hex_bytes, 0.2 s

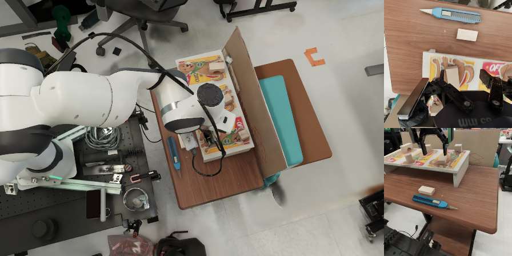R 54 1034 315, 0 100 1, -40 -1 92, 75. Camera 1159, 1 95 30, 100 -1 0

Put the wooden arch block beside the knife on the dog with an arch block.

94B8739AD8047F28FF001
